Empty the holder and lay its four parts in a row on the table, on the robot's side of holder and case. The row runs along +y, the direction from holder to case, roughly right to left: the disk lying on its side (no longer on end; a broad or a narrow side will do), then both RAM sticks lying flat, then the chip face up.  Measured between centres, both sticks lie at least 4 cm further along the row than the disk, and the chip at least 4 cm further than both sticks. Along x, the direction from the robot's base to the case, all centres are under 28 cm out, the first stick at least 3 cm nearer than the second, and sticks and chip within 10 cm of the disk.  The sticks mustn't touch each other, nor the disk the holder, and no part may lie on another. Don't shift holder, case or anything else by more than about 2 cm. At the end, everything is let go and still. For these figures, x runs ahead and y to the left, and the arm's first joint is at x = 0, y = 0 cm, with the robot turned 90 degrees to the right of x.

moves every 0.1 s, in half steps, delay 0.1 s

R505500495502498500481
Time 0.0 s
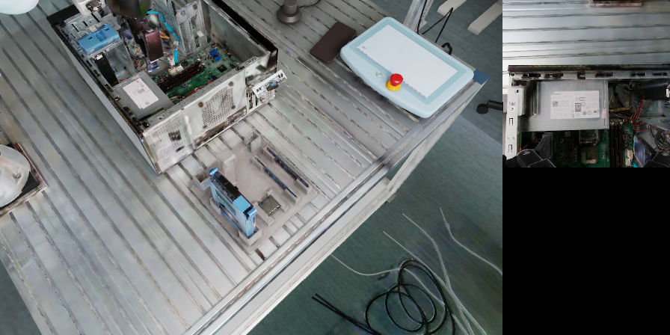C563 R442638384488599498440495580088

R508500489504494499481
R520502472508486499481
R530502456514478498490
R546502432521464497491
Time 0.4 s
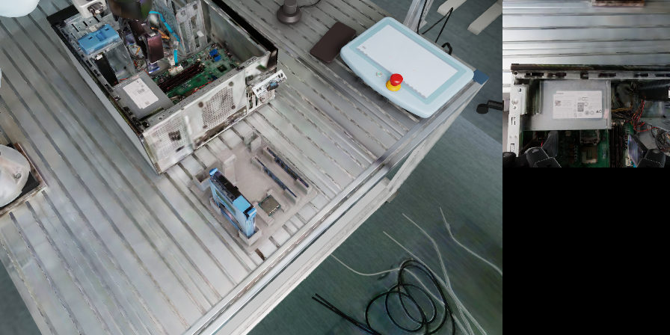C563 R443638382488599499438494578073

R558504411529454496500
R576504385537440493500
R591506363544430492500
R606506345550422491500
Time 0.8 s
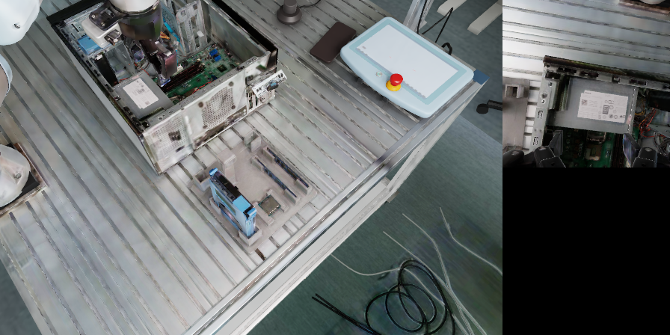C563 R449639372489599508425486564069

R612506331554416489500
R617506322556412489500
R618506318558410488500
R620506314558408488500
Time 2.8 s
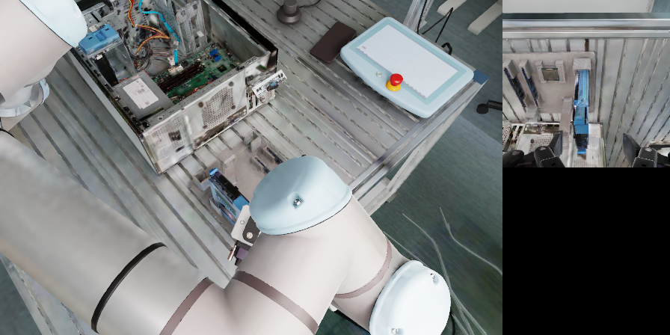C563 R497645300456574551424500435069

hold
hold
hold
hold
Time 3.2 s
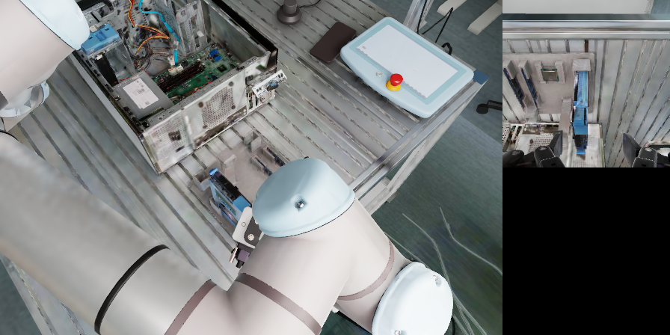C563 R498645299456574550425499434069

hold
R501508510504500503500
R504518519505500505500
R499548538515500512500
R497572554524500519500
R481604564533500527500
R466628570540498534500
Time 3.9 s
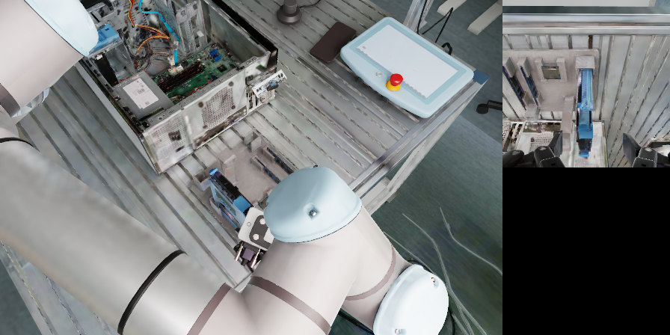C563 R498650303452570554425500434069

R459628565540498534482
R455624561538498533482
R461602547530500528482
R469584538525500522490
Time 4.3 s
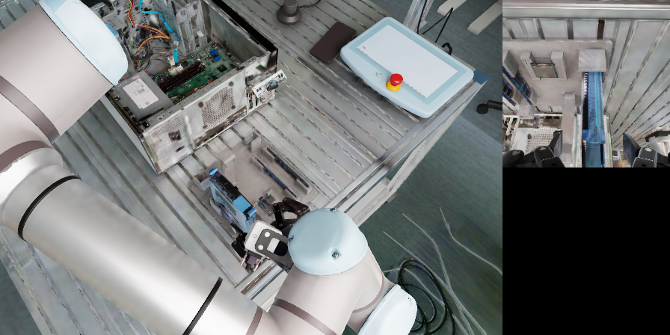C563 R493664310444553563425500433064

R476562529518500517492
R481548522513500512500
R486532516509500507500
R490522511507500505500
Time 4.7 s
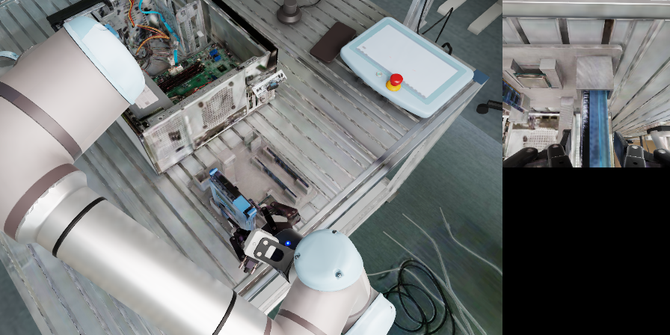C563 R490673314440543567426500433051

R493514507
R495508505
R497504504502500502460
R498502502500500502460
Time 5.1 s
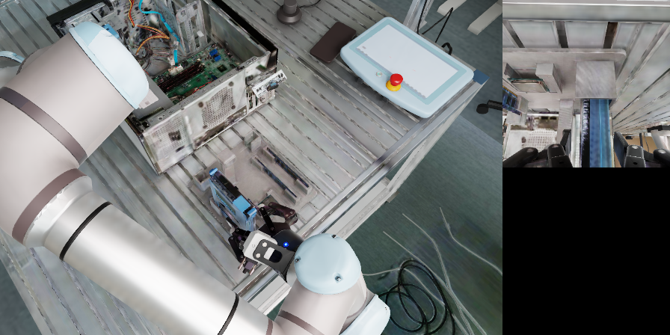C563 R490675315439541568426500433051

R498502502500500502460
hold
R500500500500500500461
R500500500500500500472
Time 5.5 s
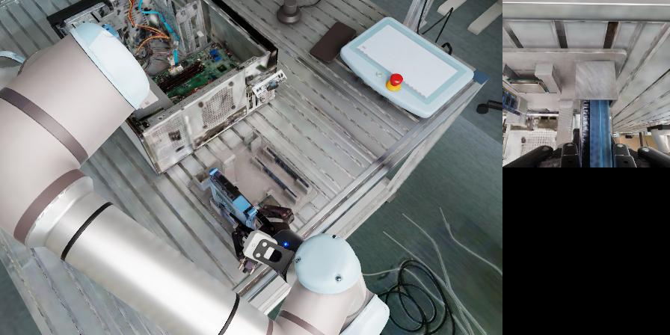C563 R489675315439541568426500433029

R500486500500500500472
R500472500500500500472
R500438500
R500406498
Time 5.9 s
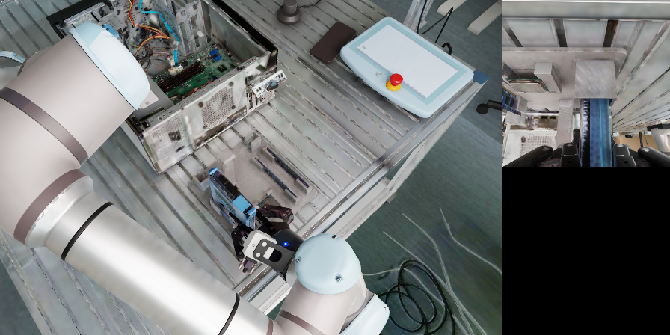C563 R489674315439540568426500433029

R502400498
R502404498
R502430498
R502452498
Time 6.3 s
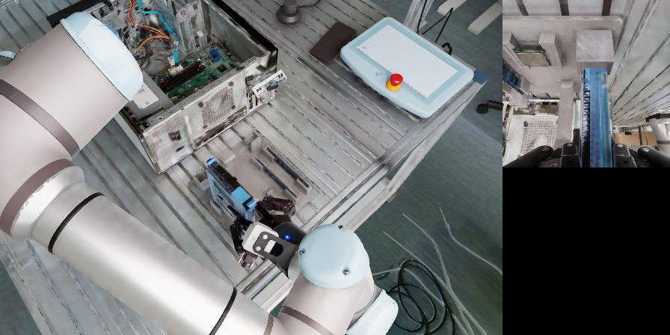C563 R489664316438540568426500433029

R500470498
R500482498
R500488498
R500496498
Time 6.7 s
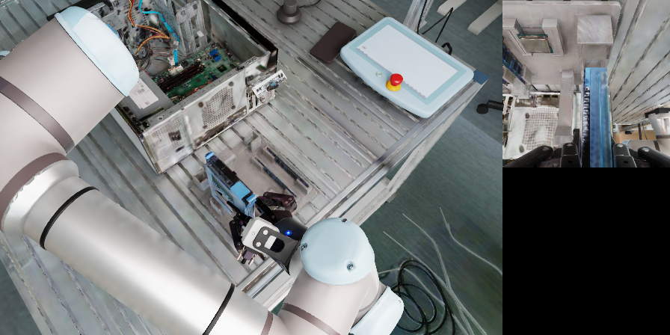C563 R489660316439540568426500433029

hold
hold
R500504500
R500506500
R500504500
R500504500
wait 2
